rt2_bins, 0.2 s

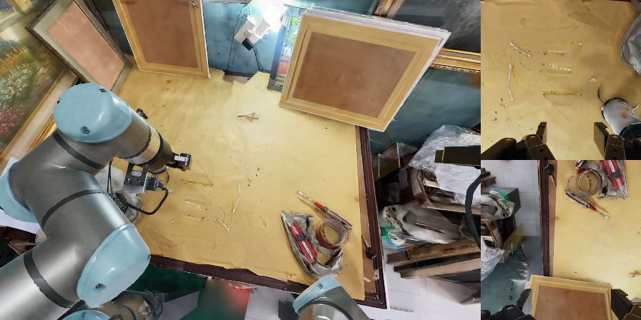R 375 -365 431, 48 0 -88, 2 100 1, 88. L 388 207 258, 24 -1 -97, 4 100 0, 58. Camera 153 6 776, 46 5 -89, 11 -99 0

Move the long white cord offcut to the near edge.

0 128 128 128 128 128 128 0 130 102 97 129 141 126 125
